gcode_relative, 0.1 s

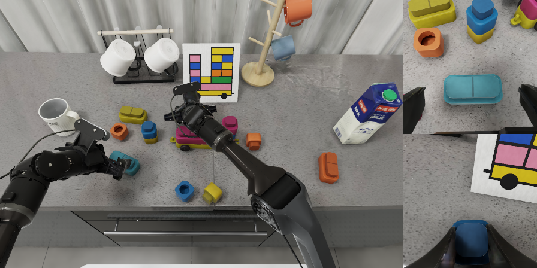R 517 41 42, 69 15 -71, 22 -97 1, 32. L 319 236 97, 57 -28 -77, -44 -90 0, 90. Camera -3 5 697, 55 -1 -84, 0 -100 1

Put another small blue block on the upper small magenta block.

T1 G91 G1 X0.1 Y-0.2 Z-0.5 A-0.1 B0.0 C-0.2 S31.2
T2 G91 G1 X0.0 Y0.0 Z0.0 A0.0 B0.0 C0.0 S90.2
